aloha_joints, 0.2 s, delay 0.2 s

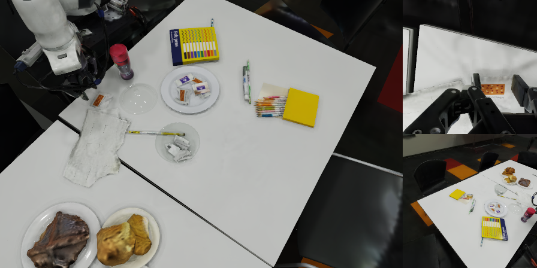R joints -42 17 3 -158 -12 178 -46, 304 -223 36, 2 -2 -100, -31 95 -2, 43. Camera 900 -372 716, -30 35 -89, 75 66 0
[-0.728, 0.301, 0.053, -2.762, -0.204, 3.102, -0.803, 0.49]

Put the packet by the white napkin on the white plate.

[-0.821, 0.301, 0.124, -2.750, -0.347, 3.082, -1.025, 0.74]
